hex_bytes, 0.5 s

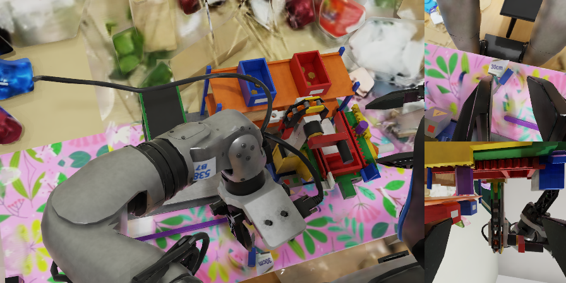R 289 577 317, -93 36 -3, 3 0 -100, 80. L 123 619 173, 31 85 -42, -87 7 -49, 30. Camera 715, 9 89 45, 100 -10 0

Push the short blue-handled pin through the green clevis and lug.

80080080080080080003D83E83A8DB6724C8ACA9EB
